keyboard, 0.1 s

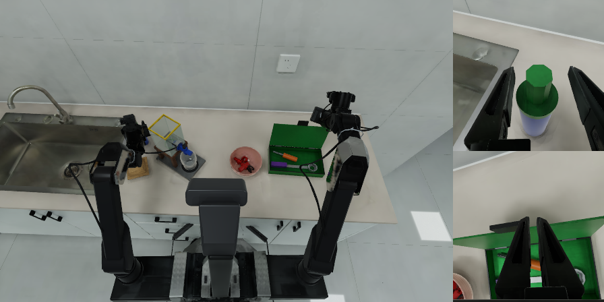R 382 744 622, -2 71 70, 95 23 -21, 3. L -398 835 653, -28 29 91, 95 0 30, 49. Camera 981, 1 85 52, 100 -1 0

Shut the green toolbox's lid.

R> d1 f11 w3 k1 q3 l3 x1
